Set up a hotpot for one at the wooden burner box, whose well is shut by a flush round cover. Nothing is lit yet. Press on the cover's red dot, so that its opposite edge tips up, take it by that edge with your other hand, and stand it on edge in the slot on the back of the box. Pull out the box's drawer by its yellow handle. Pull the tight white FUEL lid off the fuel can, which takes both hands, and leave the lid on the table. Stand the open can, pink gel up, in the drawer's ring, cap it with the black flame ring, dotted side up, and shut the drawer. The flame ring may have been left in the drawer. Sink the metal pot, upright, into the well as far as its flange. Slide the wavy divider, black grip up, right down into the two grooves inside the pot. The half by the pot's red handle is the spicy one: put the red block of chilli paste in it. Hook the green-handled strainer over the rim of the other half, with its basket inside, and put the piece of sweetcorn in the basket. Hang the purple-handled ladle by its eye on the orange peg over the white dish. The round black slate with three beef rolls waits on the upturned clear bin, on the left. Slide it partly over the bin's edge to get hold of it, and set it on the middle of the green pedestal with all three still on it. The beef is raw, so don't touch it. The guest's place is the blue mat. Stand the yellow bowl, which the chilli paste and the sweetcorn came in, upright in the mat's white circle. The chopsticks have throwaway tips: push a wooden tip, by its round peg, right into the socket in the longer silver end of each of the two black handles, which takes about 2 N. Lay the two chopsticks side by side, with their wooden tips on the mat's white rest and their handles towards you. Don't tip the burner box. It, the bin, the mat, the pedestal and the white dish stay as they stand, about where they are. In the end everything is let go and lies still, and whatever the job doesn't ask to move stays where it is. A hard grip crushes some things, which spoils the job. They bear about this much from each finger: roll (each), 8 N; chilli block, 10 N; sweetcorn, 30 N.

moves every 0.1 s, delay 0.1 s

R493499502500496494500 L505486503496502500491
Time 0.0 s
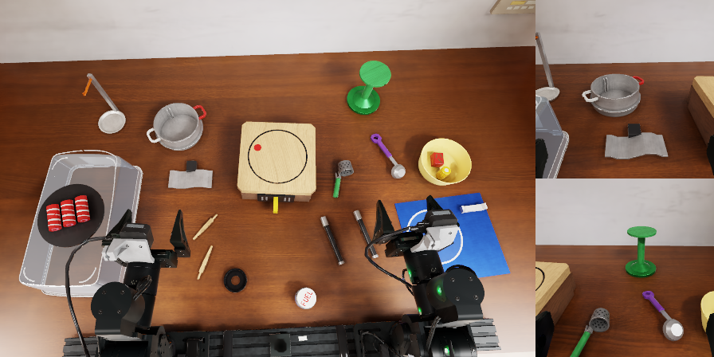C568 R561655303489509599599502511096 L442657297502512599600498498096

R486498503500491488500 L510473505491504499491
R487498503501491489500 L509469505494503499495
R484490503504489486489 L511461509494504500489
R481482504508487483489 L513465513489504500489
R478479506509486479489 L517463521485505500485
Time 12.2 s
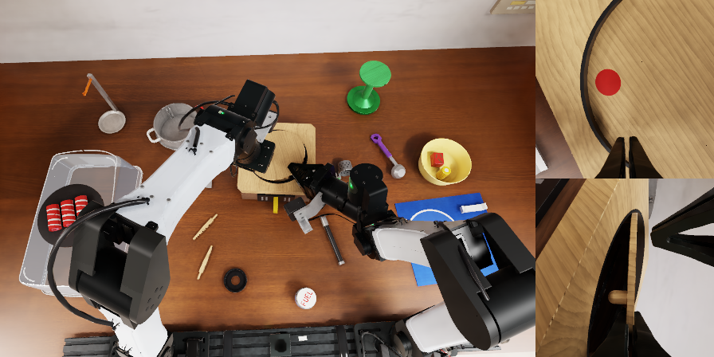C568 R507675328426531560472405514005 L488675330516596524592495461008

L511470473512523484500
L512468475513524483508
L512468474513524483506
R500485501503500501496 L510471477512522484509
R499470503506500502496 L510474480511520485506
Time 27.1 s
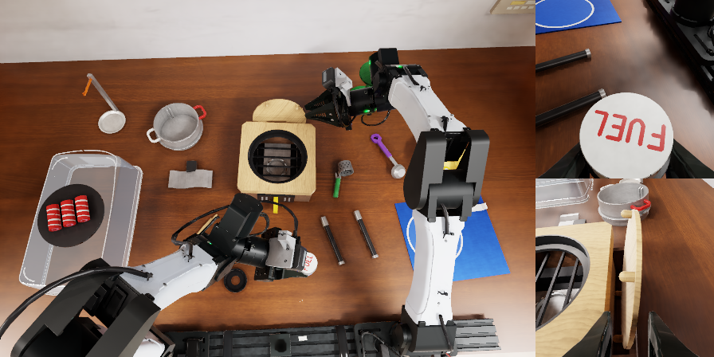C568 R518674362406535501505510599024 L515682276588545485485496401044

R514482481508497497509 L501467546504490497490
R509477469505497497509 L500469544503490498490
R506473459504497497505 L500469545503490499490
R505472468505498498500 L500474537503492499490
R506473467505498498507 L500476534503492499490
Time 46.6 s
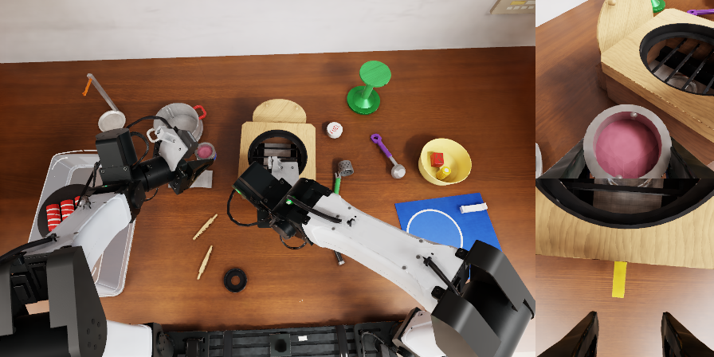C568 R503679305496594534600503504041 L461670333571544555562499421044

R495501504502504498500
R497501503503502498500
R498501503503501498500
R498502504503500498500
R497502505503500498500
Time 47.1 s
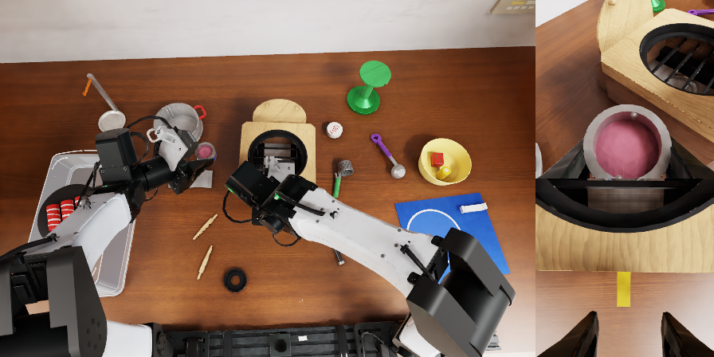C568 R501683306500595531600501497041 L461670333571544555562499421044

R497500504503500498500
R497497504504500499500
R497493505504500500500
R497493505504500500500
R497493504504499500500
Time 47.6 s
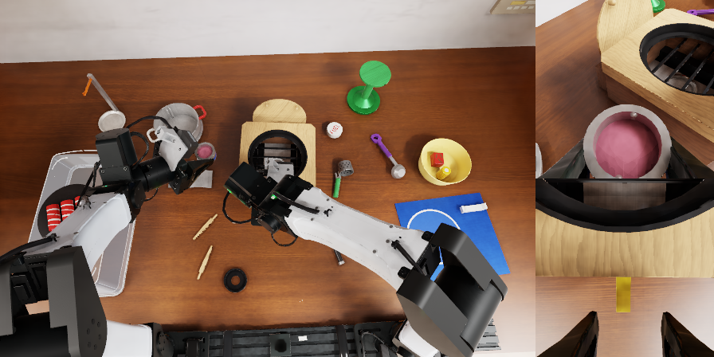C568 R501685306501595530600500496041 L461670333571544555562499421044

R497493504504499500500
R498493504504499500500
R498494502503499500500
R498495501
R498496500
R499496500
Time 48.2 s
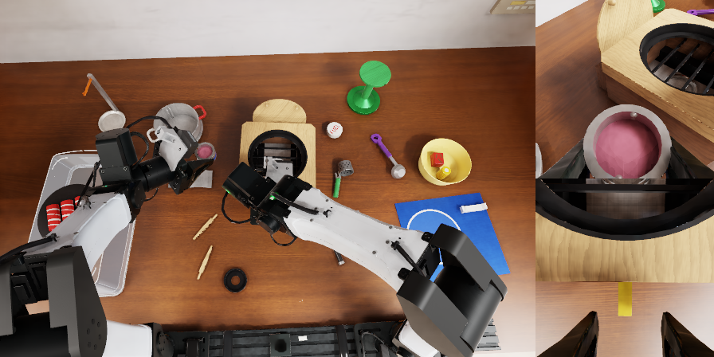C568 R501685307502594533600499497041 L461670333571544555562499421044

R499497500
R499497500
R499497500
R499497500
R500497500
R500497500
R500499500
hold
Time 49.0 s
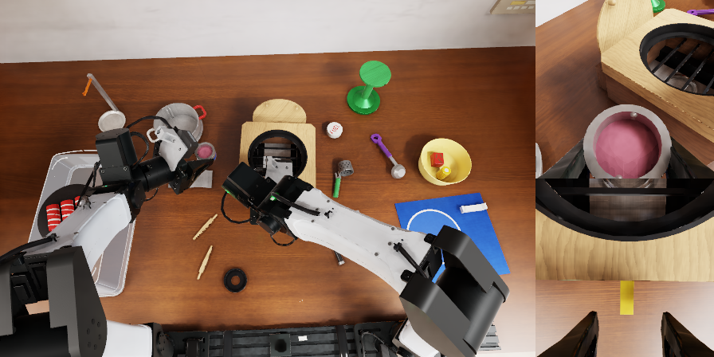C568 R500684307501594534600500497041 L461670333571544555562499421044

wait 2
R503509500499500499500
R505515501498500498500
R509520499497501496500
R512523497496501495500
R511526498496501495500
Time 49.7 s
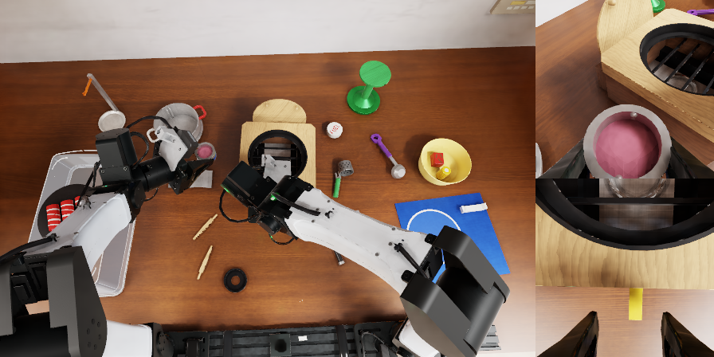C568 R499683308499593536600503497041 L461670333571544555562499421044

R510528499496500495500
R510529499496500495500
R511529499496500495500
R511529499495501494500
R512528499495501494500
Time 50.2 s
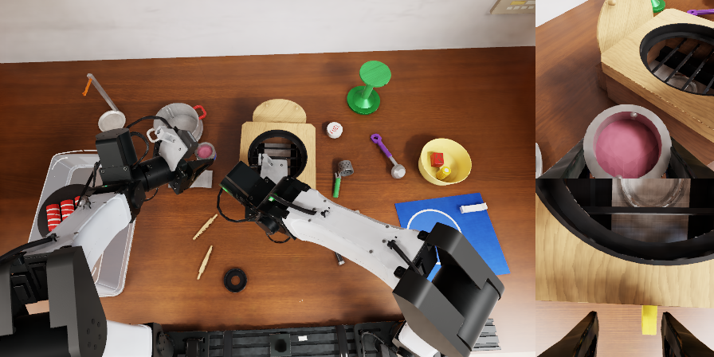C568 R497685310496593538600505499041 L461670333571544555562499421044

R512526498495501495500
R512521498496501495500
R513520496496501495500
R513521496495501495500
R514521496495501495500
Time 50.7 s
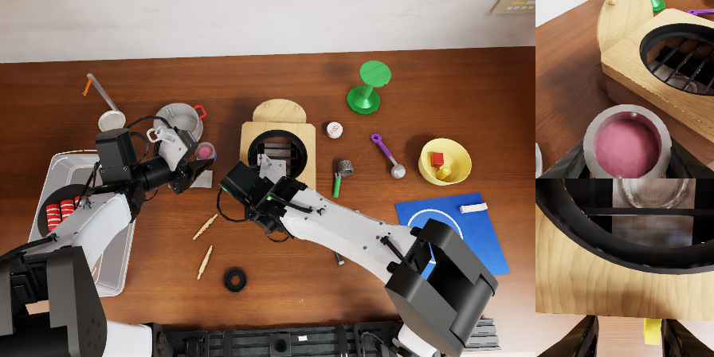C568 R496687311496593538600505499041 L461670333571544555562499421044

R514521495495502495500
R511518495496501495500
R506511496497501497500
R503505498
R502502499
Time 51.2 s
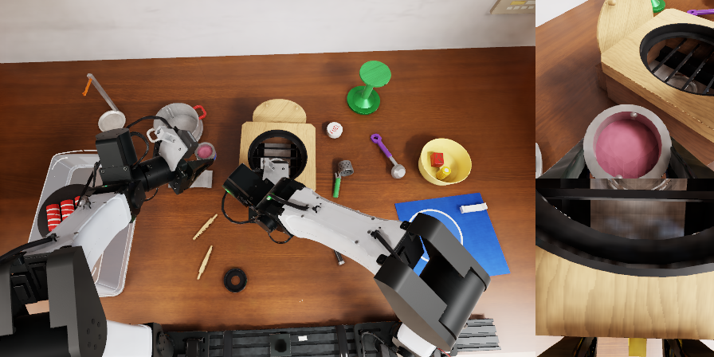C568 R499691310500594535600500498041 L461670333571544555562499421044

R502501499
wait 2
R501501499500500500460
R501501499500500500460
R501500499500500500485
R498500499499499501490
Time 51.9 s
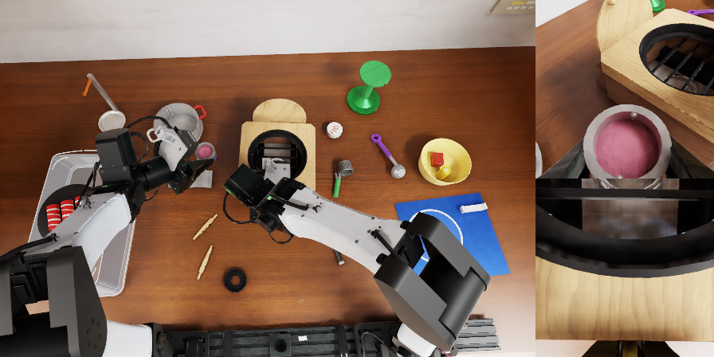C568 R500692310502594535600499497011 L461670333571544555562499421044

R498500499499499501490
R498500499499499501490
R498500499
R498500499
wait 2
R497497488501499501490
R496494477502499500490
R499495466
R500496459501499499490
R499496459
R498495460
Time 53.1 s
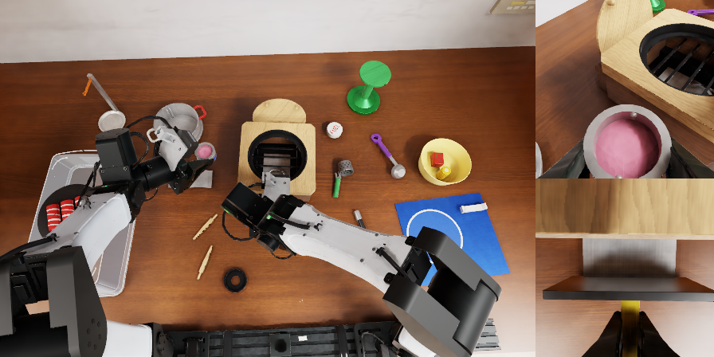C568 R500692301501594535600500497011 L461670333571544555562499421044

R498495460
R498495461
R498495473
R498495476501499501490
R498496476
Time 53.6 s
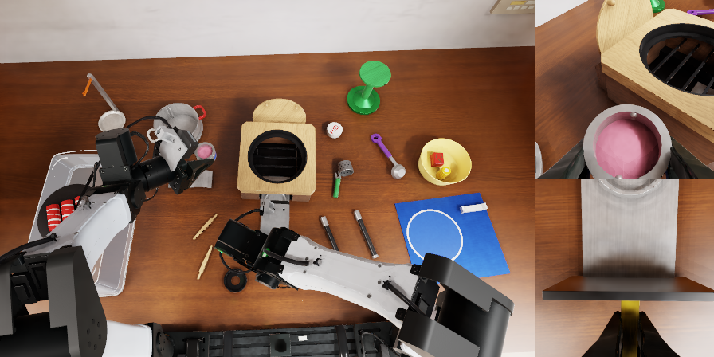C568 R499692288502594534600499497011 L461670333571544555562499421044

R498496474
R498496478
R498497482
R498497484500500501490
R498498485
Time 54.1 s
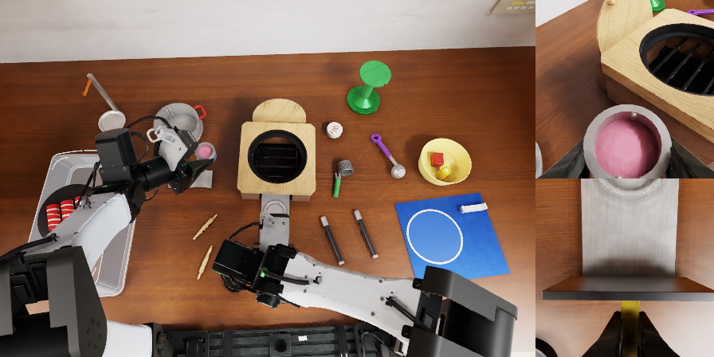C568 R499692281502594534600499497011 L461670333571544555562499421044

R498498485
R498499484
R497500484
R498500486
R499500489
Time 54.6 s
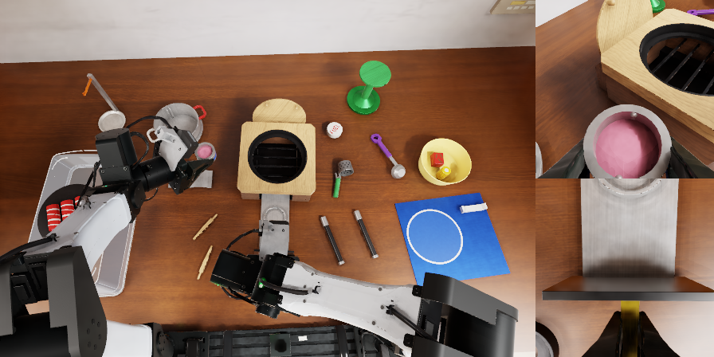C568 R499692277502594534600499497011 L461670333571544555562499421044

R500500491
R500500492
R499500493
R499500493
R499500493
R499500493
R499500493
R499500493500500501520 L505500486499503499490
R500500493500500501520 L510500471499506498490
R499499493500500501515 L510500472499506498490
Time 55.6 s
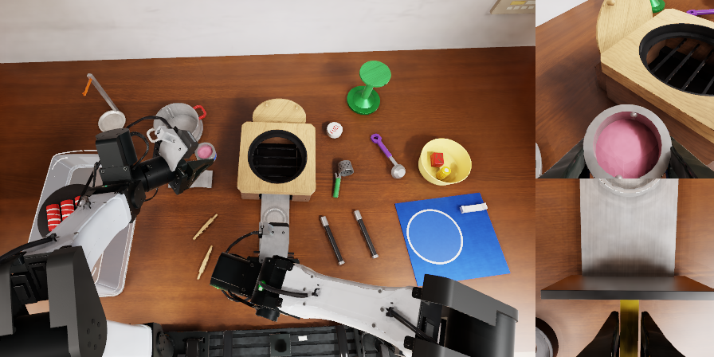C568 R499692276502594534600498497022 L462670332571544554561498421044

R497497498 L513499464501508499490
R498496501 L515499459503509500490
R498496502 L517501454503510500490
R493484504502501504500 L520505454502511500490
R487473507502501507500 L522511454501512501490
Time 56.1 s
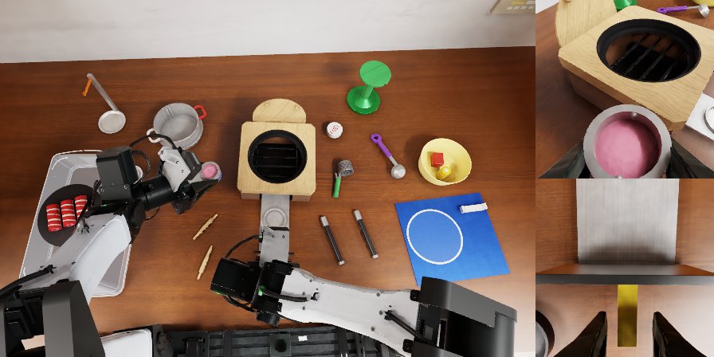C568 R499693274502594533600499497030 L465669320576543549555498417044

R482465510503501510500 L522515454500512501490
R488461514500503512508 L526518457498513501490
R500462517497506511508 L529521460497513500490
R509464520494507510500 L531525461495513499490
R504471516495505508500 L524520468496510499490
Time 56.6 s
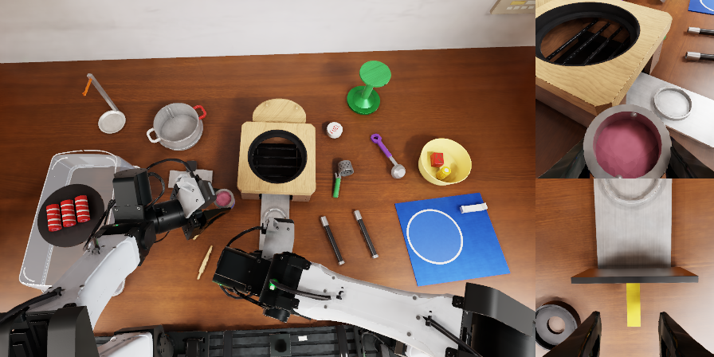C568 R499683277496595532599507492037 L473675306581545538544497410044

R506471517494505510508 L527522477497511499490
R509470520492506511508 L533526485499512499490
R511470522493506512500 L532528485497511500490
R508466524493506514508 L526526485496508500490
R509466523492505515508 L521523489498506500490
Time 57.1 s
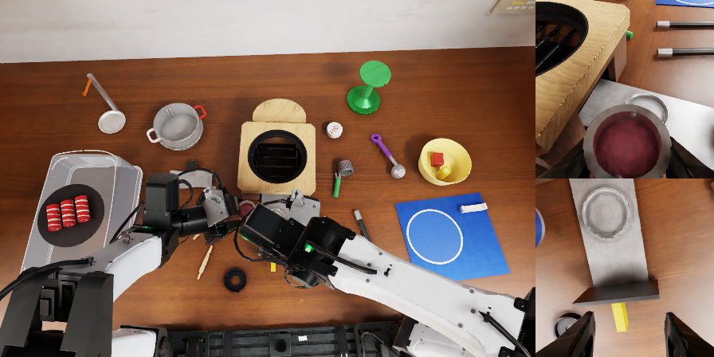C568 R506674284490596524596516477047 L485682303586543527530501405044

R506468522494504514500 L516521490497504501490
R507467522494504515508 L509517488495502501490
R509465523494505516508 L504511489496501502490
R508467522495505515500 L502508490496500502490
R506468522495504515508 L502508489496500502490
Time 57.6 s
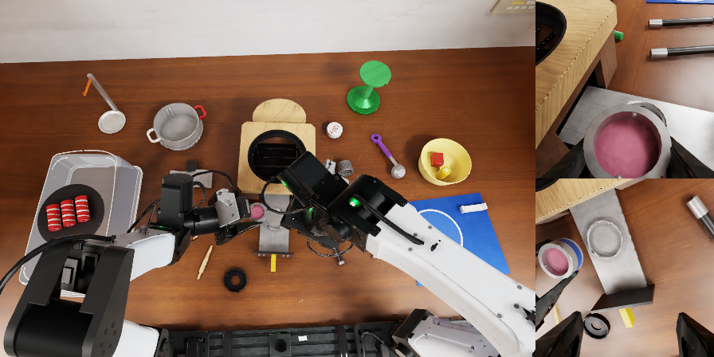C568 R513664293479597516588526461060 L490686303588542524526502403044

R506471520495503514508 L502508489496500501490
R506474521495503513500 L501508489497501501490
R503480517496501511500 L501506491
R503485512495500508507 L500504495
R504487508495500507507 L500503497
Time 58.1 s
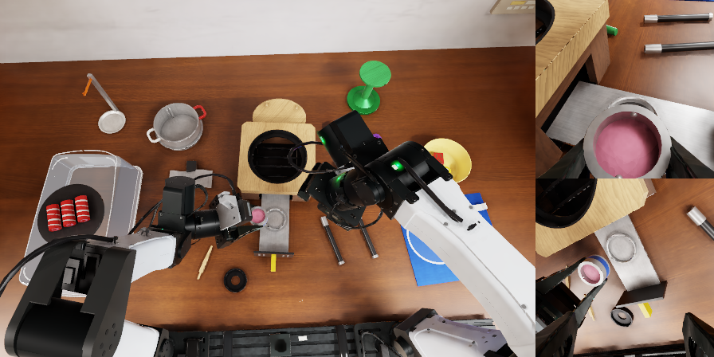C568 R518656300468594512580533450069 L490687301587543523525500403044

R504488508496500506500 L500502498
R503488508497500505500 L500502498
R503489507498500505500
R503489507498500505500
R504489507498500504500
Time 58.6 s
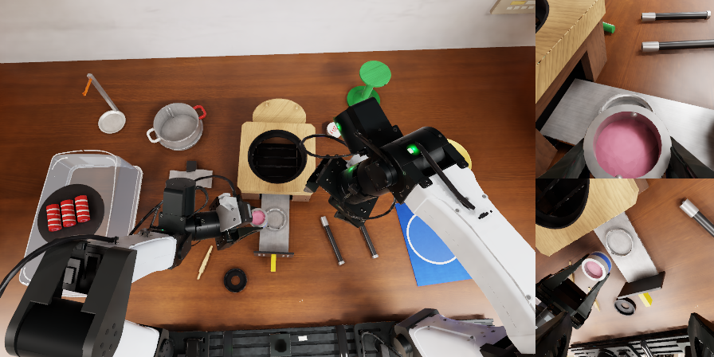C568 R520653300465593507577533446074 L490688301587543522525499403044

R502490508499500504500
R500493508500499504500
R499495507500499503500
R499495506
R499495506
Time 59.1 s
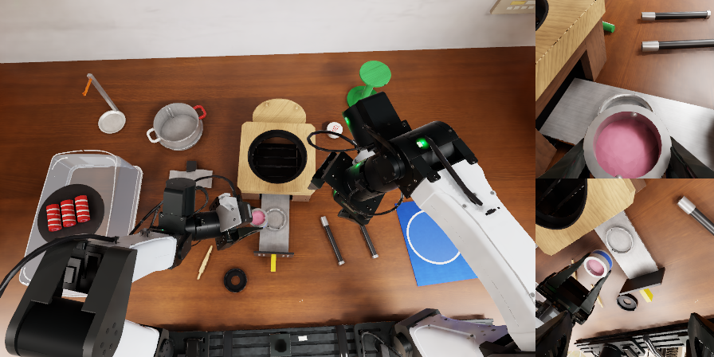C568 R522652300463593505575533443074 L490688301587543522525499403044

R498495507
R498496505
R499498503
hold
hold
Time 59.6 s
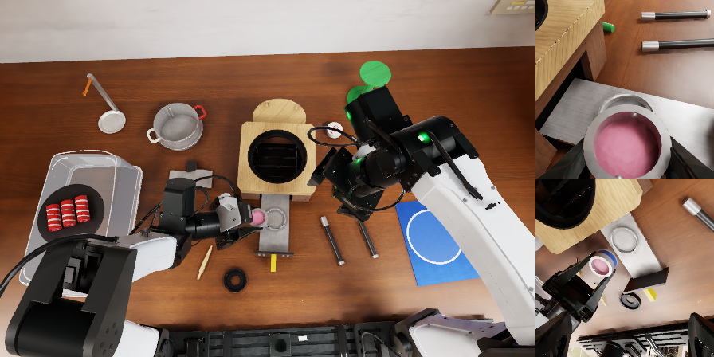C568 R521651302461592505575535444074 L490688301587543522525499403044

hold
hold
L509502502498500501490
L517504503497500501490
L518504506497499501490
L515501511498497500490
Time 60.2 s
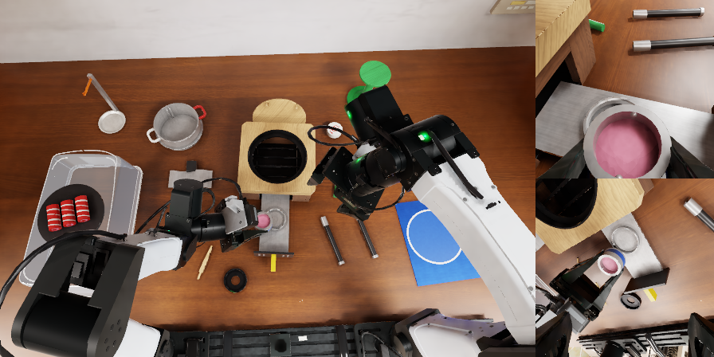C568 R521651302461592505575535444074 L494690299587545519522498403044

L513499514500496500490
L512497515501496499490
L510497514501497499490
L508497514500497499490
L506498514501497499490
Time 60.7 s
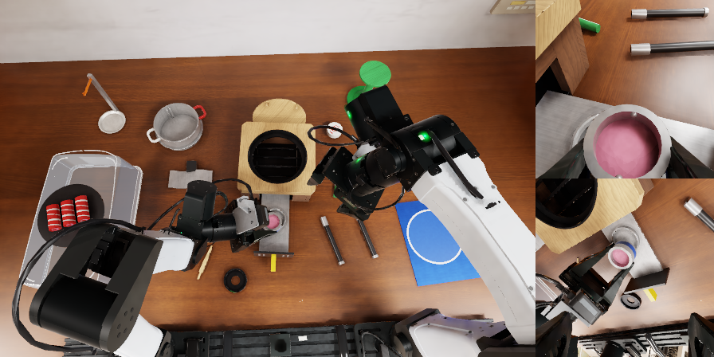C568 R521651302461592505575535444074 L498692299587545519523497403044

L505499514503497499490
L504501513503497499490
L503501511
L502499509
L501499508
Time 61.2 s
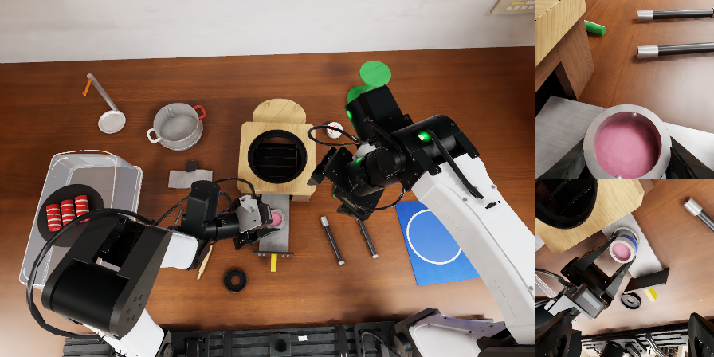C568 R521651302461592505575535444074 L500693301588544521524499403044

L501499508
L501499508
L501499508
L500499507
L500499506
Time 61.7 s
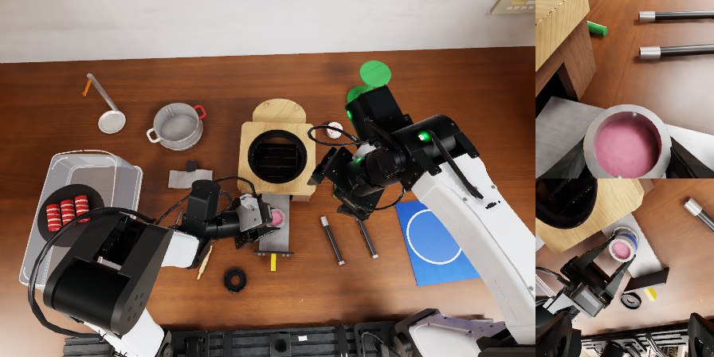C568 R521651302461592505575535444074 L500693302588543521524499403044

L500499505
L499499504
L500499502
L500498500
L501497500
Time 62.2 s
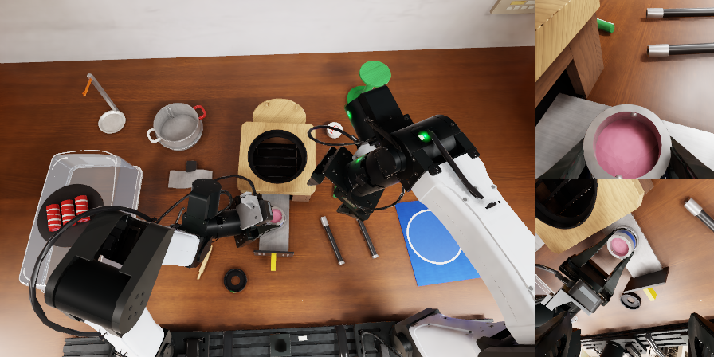C568 R521651302461592505575535444074 L500693303587545523526499403044

L501497500
L501497500
L501498499
L501498499
L500498499
L500498499
L500498499
L501498499
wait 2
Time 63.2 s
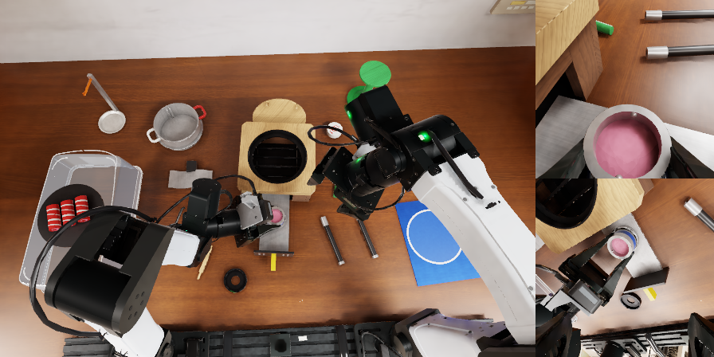C568 R521651302461592505575535444074 L500693303587544523526499403044

hold
L500499501
L500499503501500500490
L500499503
L500499502
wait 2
L500503499
L500506499499500501490
L500507499
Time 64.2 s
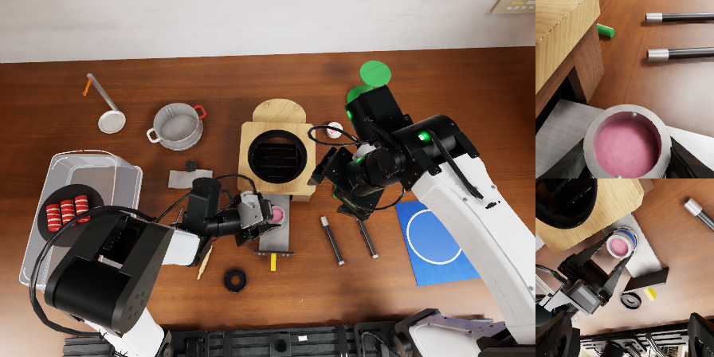C568 R521651302461592505575535444074 L500692304587543523525500403044

L499508500500500501490
L499508500
L499507500
L499507499
L499507499
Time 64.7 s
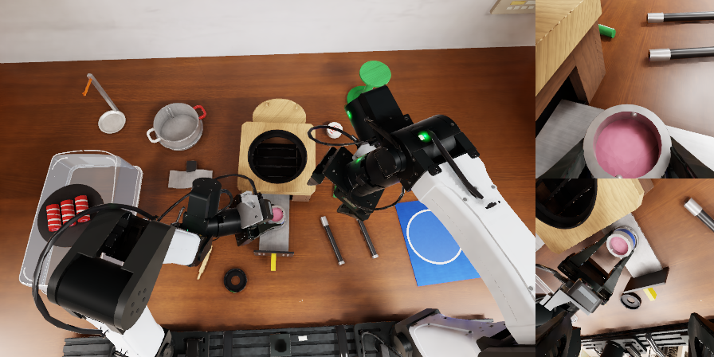C568 R521651302461592505575535444074 L500693304587543523525500403044

L499506499
L499506498
L499506498
L499506498
L499506498
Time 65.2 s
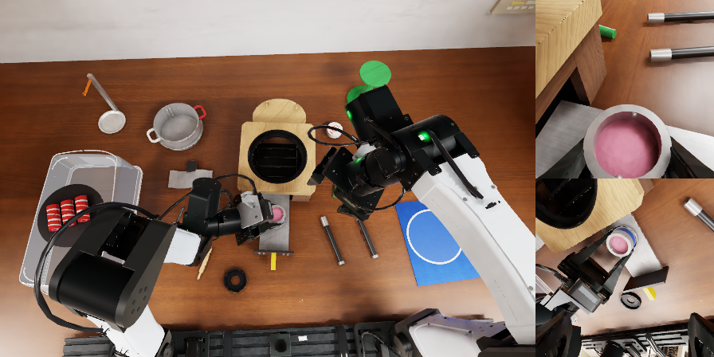C568 R521651302461592505575535444074 L500693304587542523525502403044

L498506498
L498505498
L498505498
L498501498
L497496498497500501490
L498495498
L498495498
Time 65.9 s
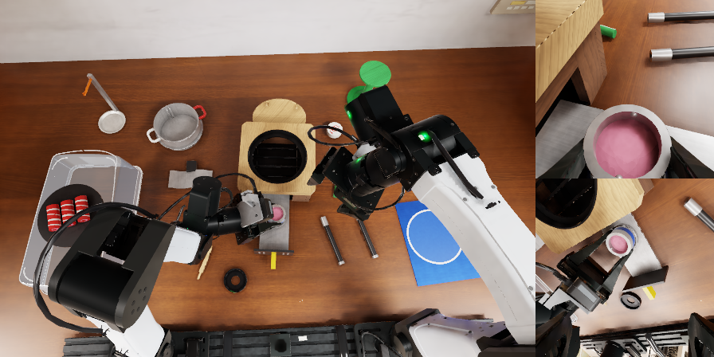C568 R521651302461592505575535444074 L500693304587543522525500403044

L499495499
L499494500
L499494500
L499494500
L500494501
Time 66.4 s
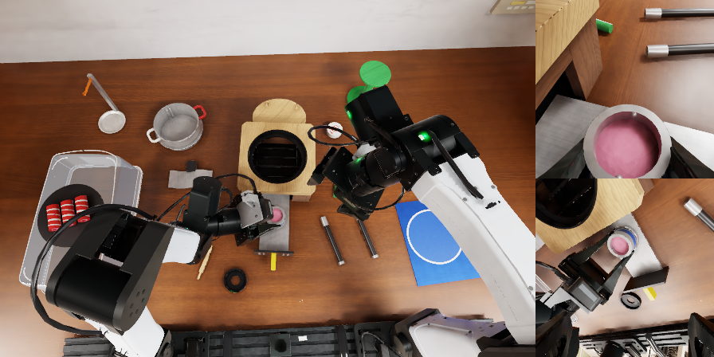C568 R521651302461592505575535444074 L500693303587545521525498403044

L500494501
L500496501
L500498500
hold
hold
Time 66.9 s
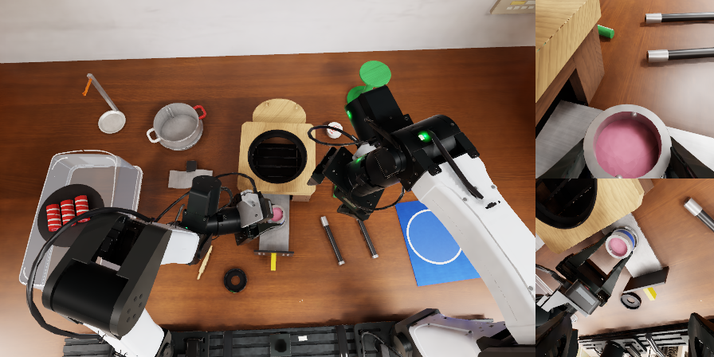C568 R521651302461592505575535444074 L500692304587544522524499403044

L499503499
L499506499
L499509498
L499511497
L498513496496500501490
L498512496496500501490
L498511496497500501490
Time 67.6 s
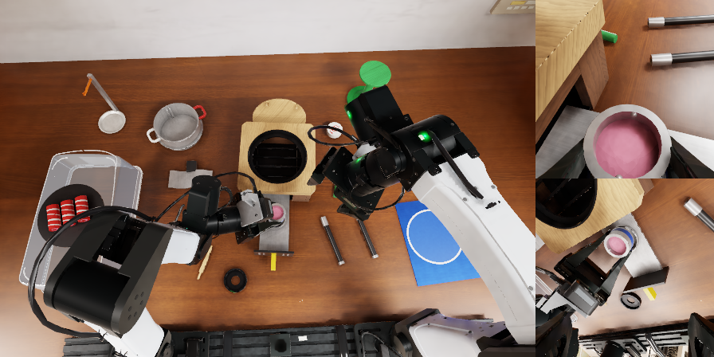C568 R521651302461592505575535444074 L500691305588542523525502403044

L499511496497500501490
L499511496497500501490
L499509496
L499505497
L499505497
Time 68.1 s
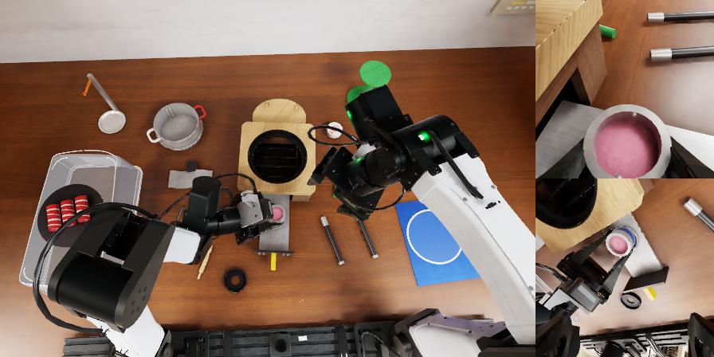C568 R521651302461592505575535444074 L500693304588543523524501403044

L499505497
L499505498
L499505498
L498505498
L497499497
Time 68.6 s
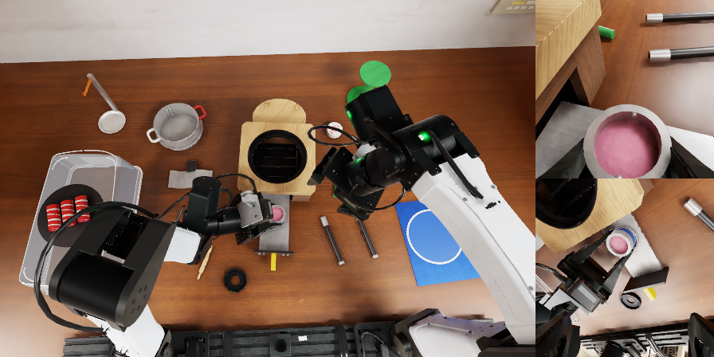C568 R521651302461592505575535444074 L500693304588542522524501403044

L496493497
L497492498
L497493501
L499491505503499499490
L499491505503499499490
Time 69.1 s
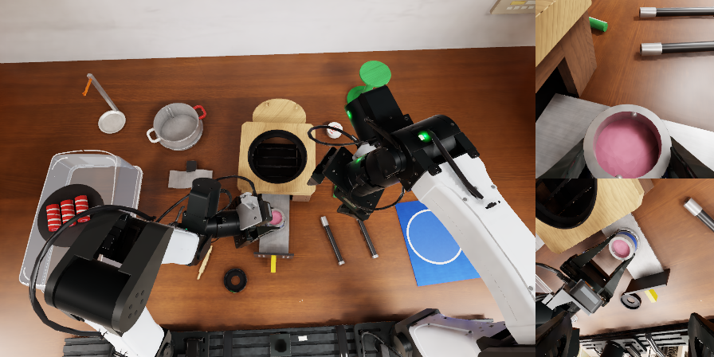C568 R521651302461592505575535444074 L500694302587545520524497403044

L499491505503499499490
L499491505503499499490
L499491505503499499490
L500492504
L500493504
L501495503
L501497503
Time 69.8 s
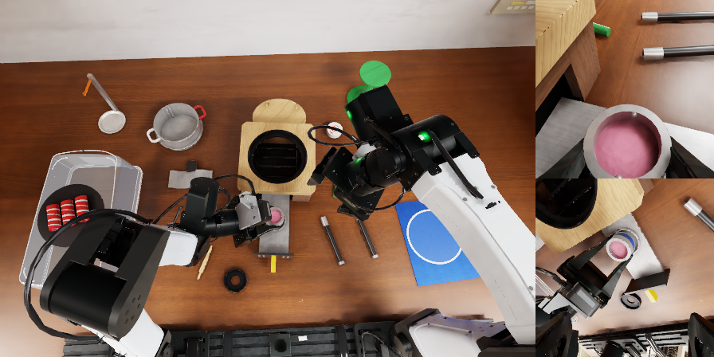C568 R521651302461592505575535444074 L499692303587544521524499403044

L501498502
L501499502
L501498502
L501499502
L501498502
L501499502
L501499502
L501499502
L501499501
hold
L501499501
L501499501
L500499501
L501501500
L502502499500501501490
L502503498
L502503498
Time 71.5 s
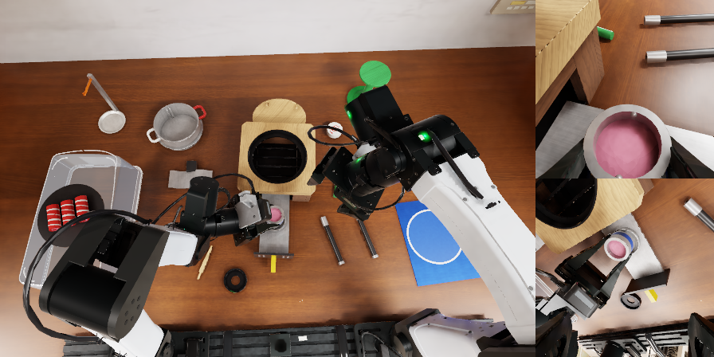C568 R521651302461592505575535444074 L499691303587543522525500403044

L501503497
L501503497
L501504497
L501503497
L501503497
L500502498
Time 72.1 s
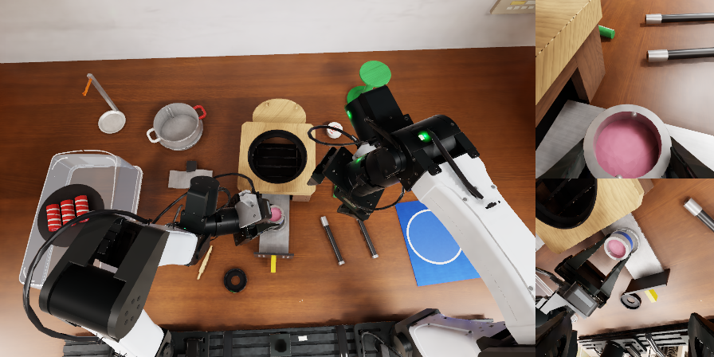C568 R521651302461592505575535444074 L499692304587544522525499403044

L500502498
L501502498
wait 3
L500502497
L501503496
L501503496
L500504496
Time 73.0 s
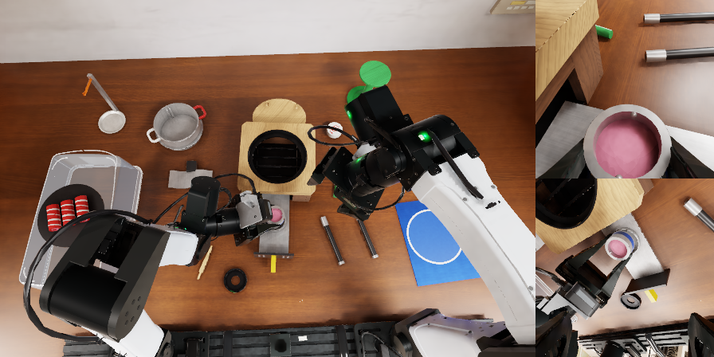C568 R521651302461592505575535444074 L500692303587544522524500403044

L499505495
L498505496
L498505495497500500490
L498505495497500500490
L498505495
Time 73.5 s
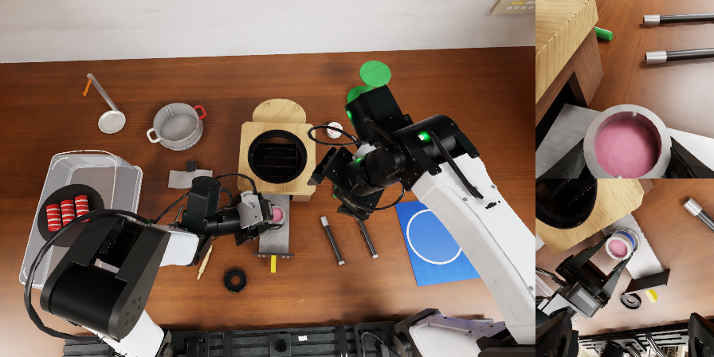C568 R521651302461592505575535444074 L500692303587544522524501403044

L498504496
L499502497
hold
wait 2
L500501499
L500503498499500500490
